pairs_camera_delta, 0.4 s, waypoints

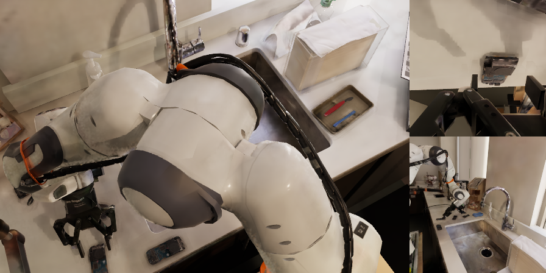R -260 269 916, 19 94 29, 96 -24 14, 60. Camera 961, 0 -49 -87

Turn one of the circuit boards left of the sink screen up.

position x=-3 y=+7 z=+19 rotation rx=+0.0 ry=+1.0 rz=+0.4 grip=-10
